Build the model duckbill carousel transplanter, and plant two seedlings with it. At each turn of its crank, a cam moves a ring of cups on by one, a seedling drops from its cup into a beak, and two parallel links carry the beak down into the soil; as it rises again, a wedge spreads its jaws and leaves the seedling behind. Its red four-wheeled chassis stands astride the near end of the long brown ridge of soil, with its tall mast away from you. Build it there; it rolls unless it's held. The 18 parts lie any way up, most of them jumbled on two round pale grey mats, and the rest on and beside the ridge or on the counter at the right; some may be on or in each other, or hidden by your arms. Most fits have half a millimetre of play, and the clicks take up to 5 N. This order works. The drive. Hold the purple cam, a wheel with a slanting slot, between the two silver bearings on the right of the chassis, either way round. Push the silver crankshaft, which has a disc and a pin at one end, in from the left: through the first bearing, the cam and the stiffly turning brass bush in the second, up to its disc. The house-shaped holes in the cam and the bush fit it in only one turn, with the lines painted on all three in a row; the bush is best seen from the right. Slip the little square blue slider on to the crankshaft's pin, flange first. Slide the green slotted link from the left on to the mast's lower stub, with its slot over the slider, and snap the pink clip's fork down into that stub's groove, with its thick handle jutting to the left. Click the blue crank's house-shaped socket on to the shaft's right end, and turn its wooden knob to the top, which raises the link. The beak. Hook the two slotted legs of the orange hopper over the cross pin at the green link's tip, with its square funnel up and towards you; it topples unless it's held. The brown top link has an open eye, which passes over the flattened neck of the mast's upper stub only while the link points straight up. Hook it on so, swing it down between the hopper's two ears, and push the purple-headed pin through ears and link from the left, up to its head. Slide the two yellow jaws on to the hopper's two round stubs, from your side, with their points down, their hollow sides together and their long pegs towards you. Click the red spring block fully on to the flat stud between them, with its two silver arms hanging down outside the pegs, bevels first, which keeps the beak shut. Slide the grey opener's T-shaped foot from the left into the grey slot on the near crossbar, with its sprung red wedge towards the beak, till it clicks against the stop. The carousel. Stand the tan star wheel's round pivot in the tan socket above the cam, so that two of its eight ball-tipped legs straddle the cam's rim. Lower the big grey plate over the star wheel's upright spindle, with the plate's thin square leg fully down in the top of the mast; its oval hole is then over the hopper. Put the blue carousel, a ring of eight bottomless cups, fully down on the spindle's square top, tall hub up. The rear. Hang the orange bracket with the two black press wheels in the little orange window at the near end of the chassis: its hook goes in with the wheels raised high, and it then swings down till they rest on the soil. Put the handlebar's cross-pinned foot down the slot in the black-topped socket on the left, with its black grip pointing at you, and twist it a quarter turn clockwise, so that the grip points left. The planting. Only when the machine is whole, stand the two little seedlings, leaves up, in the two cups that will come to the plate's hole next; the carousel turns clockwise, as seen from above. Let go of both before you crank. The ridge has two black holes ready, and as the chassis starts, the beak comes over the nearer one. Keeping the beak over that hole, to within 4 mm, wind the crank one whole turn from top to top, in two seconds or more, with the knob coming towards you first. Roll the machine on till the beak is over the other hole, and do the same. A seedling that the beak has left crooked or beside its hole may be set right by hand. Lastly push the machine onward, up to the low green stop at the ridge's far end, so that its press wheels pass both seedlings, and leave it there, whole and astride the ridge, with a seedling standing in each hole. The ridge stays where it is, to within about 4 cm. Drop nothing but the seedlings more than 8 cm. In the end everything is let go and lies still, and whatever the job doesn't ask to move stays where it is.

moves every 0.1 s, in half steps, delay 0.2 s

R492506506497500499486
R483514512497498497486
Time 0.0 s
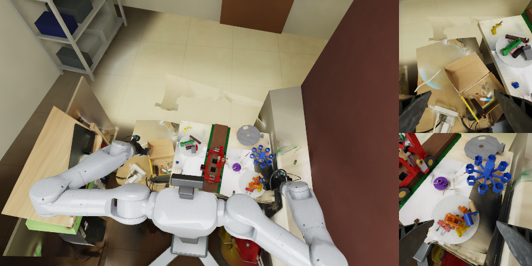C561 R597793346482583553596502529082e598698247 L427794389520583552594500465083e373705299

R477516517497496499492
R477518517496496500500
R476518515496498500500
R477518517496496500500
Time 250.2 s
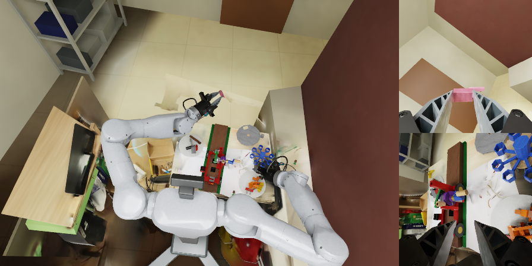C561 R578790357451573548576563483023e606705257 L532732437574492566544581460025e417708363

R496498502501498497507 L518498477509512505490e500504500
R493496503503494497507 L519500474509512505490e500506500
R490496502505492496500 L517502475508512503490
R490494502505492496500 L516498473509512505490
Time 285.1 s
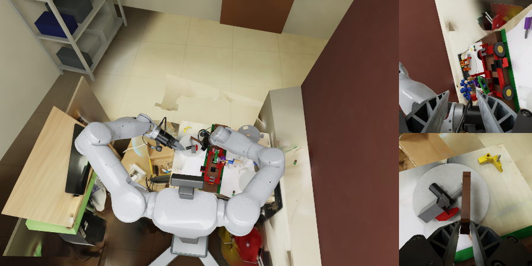C561 R509822411458586529548494587011e584731342 L486779379584541465467590527035e403698352

R513480490506490504490
R516480491506490504490
R513476490509486505490
R516476486510486502490
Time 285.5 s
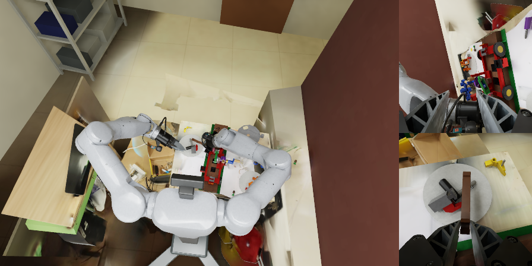C561 R511819408453583529540490591011e589728339 L486779379584541465467590527035e403697353

R516476486510486502490
R513480490506488504490
R514480492506488504490
R514478487508486503490
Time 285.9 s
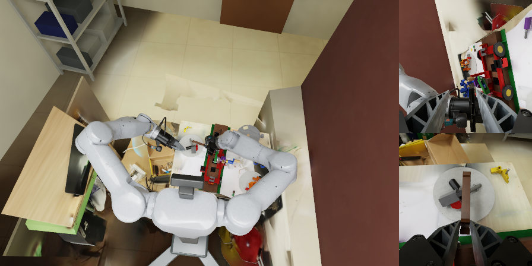C561 R513815404448580529530486594011e593726335 L486779379584541465467590527035e403697353

R516476486510486502490
R516476486511486504490
R511480491508490503490
R513482490506490504490
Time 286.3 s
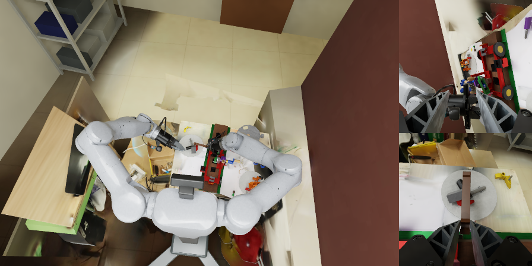C561 R516812400443578527520481596011e596724332 L486779379584541465467590527035e404697353

R512478488509486505490
R518478487508486503490
R516476486508486503490
R511480491508488503490
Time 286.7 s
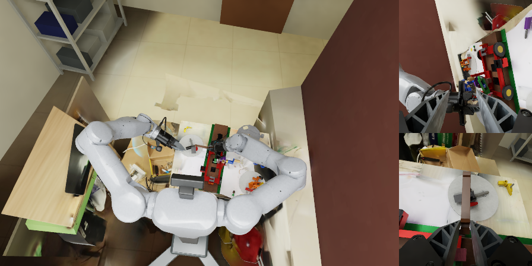C561 R518809397439575525512477597011e599722328 L486779379584541465467590527035e404697353

R513480490508488503490
R514478487508486503490
R516476486509486505490
R515478485511486504490
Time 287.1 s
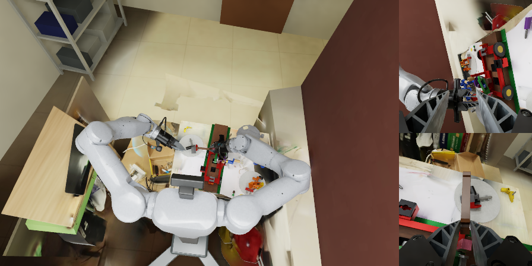C561 R520806393435572522502473596011e602721324 L486779379584541465467590527035e404697353

R513482490507490501490
R513480490505490502490
R512478488509486505490
R516478486511486504490
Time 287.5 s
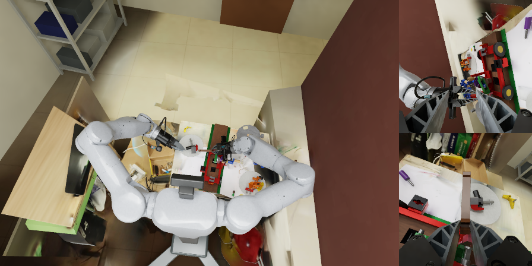C561 R523803389431570519494468595011e604720321 L486779379584541465467590527035e404697353

R515478485510486502490
R513480490508488503490
R513480490506488504490
R514480487508488503490
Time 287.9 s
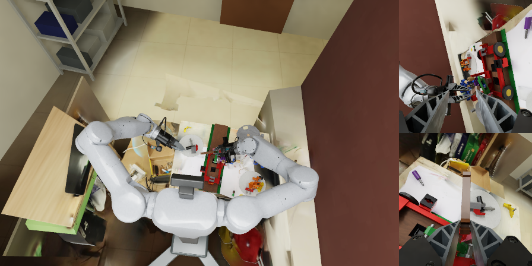C561 R525800385427567515485462591011e606719317 L486779379584541465467590527035e404697353

R517478488510486502490
R515478485511484504490
R512482492508490503490
R514482492507490501490 L512500497501502502491
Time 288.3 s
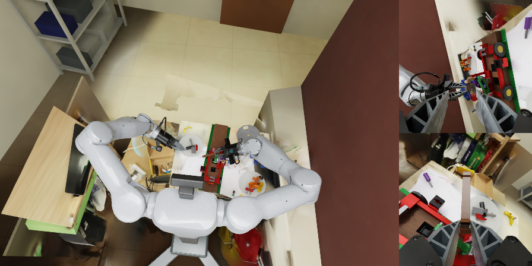C561 R527796381424564511476457587011e607718314 L486779379584541465467590527035e404697353

R515478489508486503490 L524500494501504506491
R515476489509486505490 L529500491499506507494e528484514
R516478491511486504490 L532498492498506505500
R514480492510490502490 L523502492501504506500
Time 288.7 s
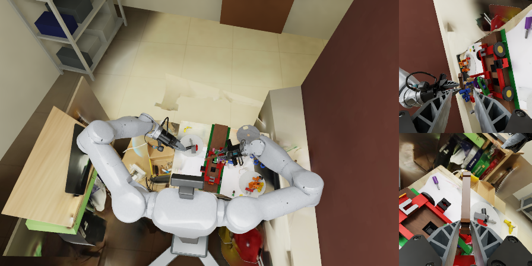C561 R530794378422562506469453583011e608718312 L489779379583543464465590527028e406696354

R513482494507492501490 L522502495501504506500
R510482493505490502490 L527498492500506504500
R509482496508490503490 L530500493501506506500
R509482496508492503490 L530502493499506507500
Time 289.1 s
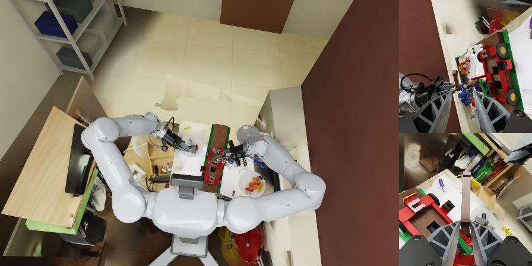C561 R532791374420560502463449578011e609717309 L494779378580546461462588528027e410694356

R511484495507492501490 L530500493499506507500
R510484493507490501490 L531500495501504506500
R510482493508490503490 L528500494501506506500
R508486499505496502490 L518500496e532486508
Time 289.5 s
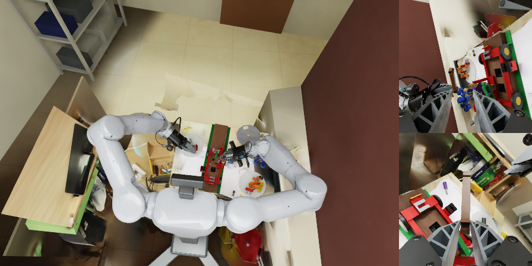C561 R533789372419559499459445573011e610717308 L500780376576550458459587529027e416692358

R504492505 L519500498502504504500e534486507
R501494506 L523504496501504506500
R501494506 L528502494499504507500
R501494506 L528500494499504507500
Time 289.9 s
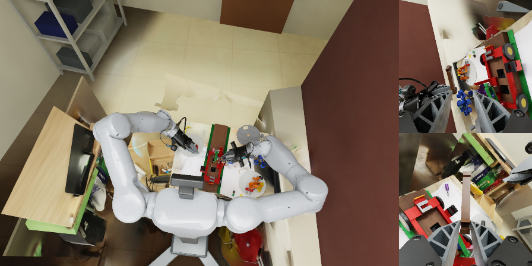C561 R535788371419558497457444571011e610717307 L505780375573552456457585530027e422690360

R501494506 L528500494501506506500
R500496504 L529500496501506506500
L529500496501506506500e544488505
L520502495e538488503
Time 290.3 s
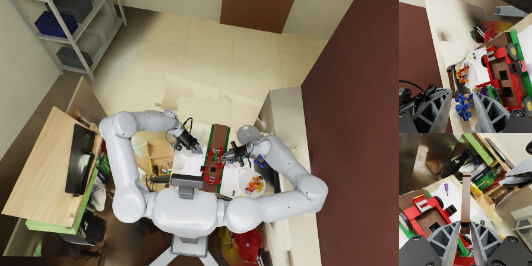C561 R535787371419558498457443570011e610717307 L510780374569555454454583531027e428689361

L514502498502504504500
L514502498500502504500
L518500496500502504500
Re501510497 L518500496
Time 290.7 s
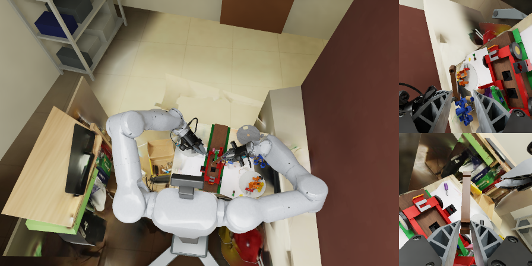C561 R535787371419558498457443570011e610717307 L514780373566557452453582532027e435687362

Re501510497 L516500497502504504500e532492499
R501504497 L513500499e537490499
L511502500500502504500
L509502500
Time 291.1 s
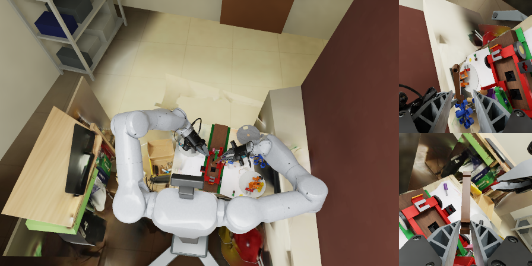C561 R534787372419558498457443570011e610718307 L518780372564558451451581532027e439686362

L508502499501502502500
L508502499
L508500499499502503500e527494497
L508500499e529492496
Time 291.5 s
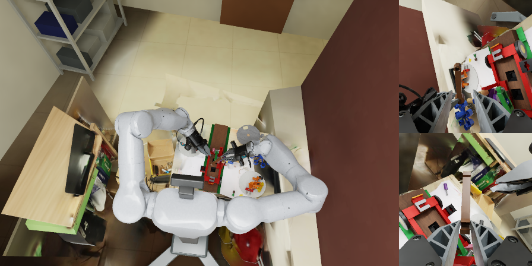C561 R534787372419558498457443570011e610718306 L520780372563560450450580533027e443685361

L504504500
L504502500501502502500
L504500500
L506500499
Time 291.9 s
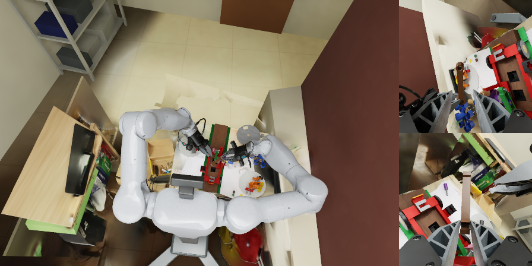C561 R534787372419558498457443570011e610718306 L521780372562560449450580533027e447685361

L506500499501502502500e524494496
L506500499e528492494
L504502500
L504502500499500503500
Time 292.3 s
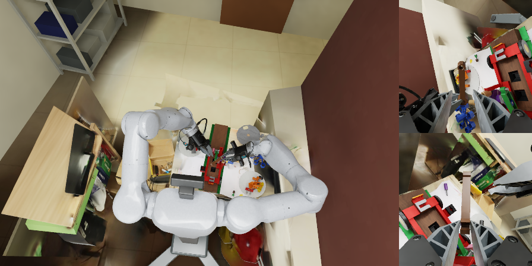C561 R534787372419558498457443570011e610718306 L522780372561560449450580534027e449684361

L504500500
L504502500
L504502498e520496495
Le520496495
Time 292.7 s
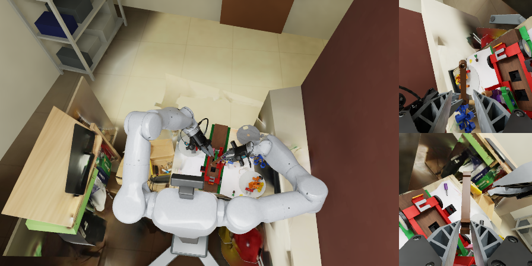C561 R535787372419558498457443570011e610718306 L523780372560561448449579534027e452684360

hold
hold
hold
hold
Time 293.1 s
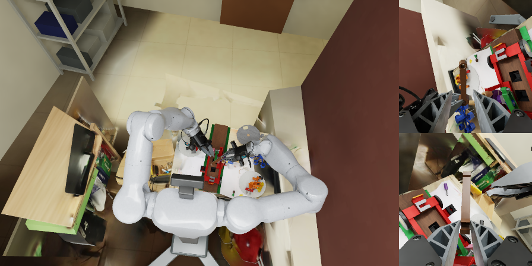C561 R535787372419558498457443570011e610718306 L524780371560561448449579533027e454683360

L505504496
L508508494
L507512492
L507512490498502501500
L507510490e521504497
L507508492e523502496
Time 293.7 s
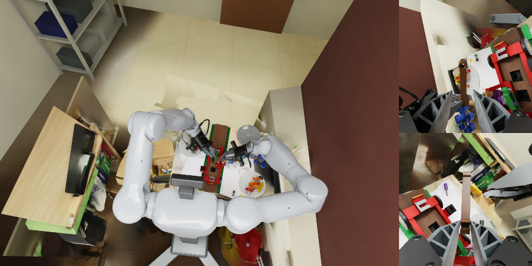C561 R535787372419558498457443570011e610718306 L525781371560561448449579534027e456684360

L505510496499500503500
L505506496
L505506496
L503506497
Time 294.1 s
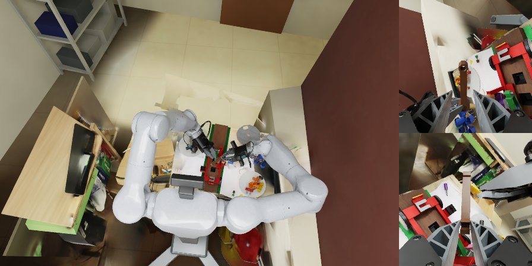C561 R535787372419558498457443570011e610718306 L527783369560561448448579533027e459684359

L502506495
L504508494
L506508493
L505508491
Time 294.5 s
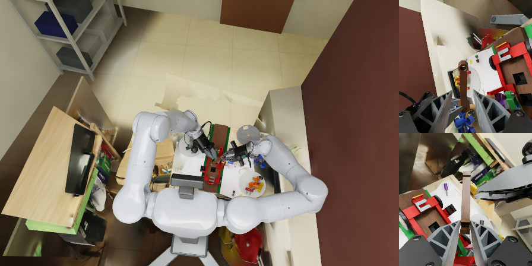C561 R535787372419558498457443570011e610718306 L527784369560561448448579533027e459685359

L505506491
L505506491e514502498
L507506492e513504499
L502508495
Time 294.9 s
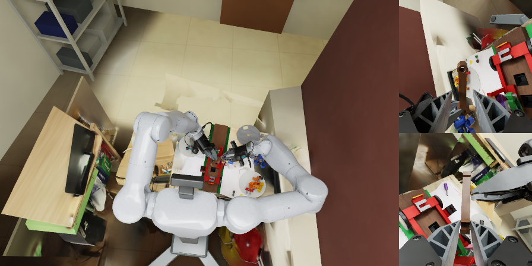C561 R535787372419558498457443570011e610718306 L528785368560561448448579533027e460685359

L501504497
L501502497
L501502497498500501473
L501502497498500501473
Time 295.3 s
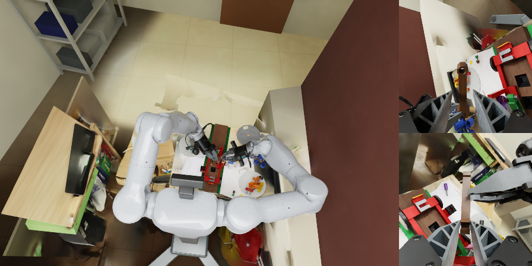C561 R535787372419558498457443570011e610718306 L529785368560561448448579533027e462685359

L502500499500500500487
L502500499500500500492
L500500500500500500492
L500500500500500500492
